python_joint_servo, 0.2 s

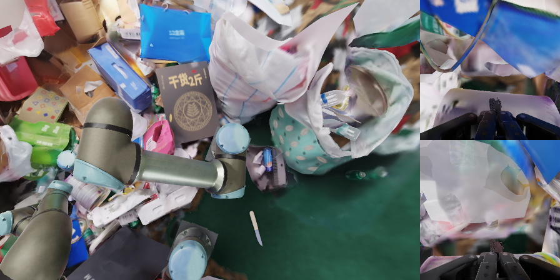R joints 105 -38 101 -157 -81 -59, 565 119 139, 2 17 -98, -97 26 3, 1. L joints 88 -45 100 -140 -104 107, 599 260 188, -10 -24 -97, 95 -31 -2, 0. Camera 12 -14 1308, 8 -21 -98, -94 -35 0
right.servo_j([1.825, -0.666, 1.758, -2.742, -1.411, -1.029])
right.gripper.move(0.001)
left.servo_j([1.531, -0.781, 1.744, -2.446, -1.820, 1.872])
left.gripper.move(0.000)

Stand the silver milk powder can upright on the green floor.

right.servo_j([1.828, -0.727, 1.789, -2.735, -1.400, -1.024])
right.gripper.move(0.000)
left.servo_j([1.522, -0.835, 1.761, -2.408, -1.821, 1.872])
